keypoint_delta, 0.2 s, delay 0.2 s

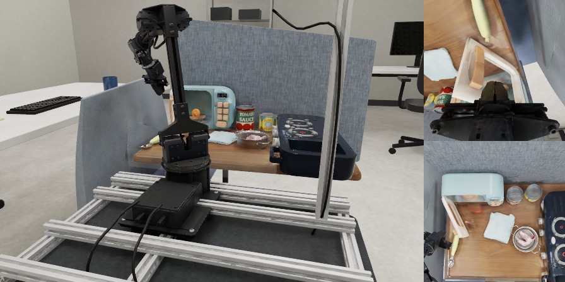R -166 136 984, 28 87 41, -80 -2 60, 0. Camera 293, 0 30 96, 100 1 0

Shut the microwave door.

R493521500504501491505502493
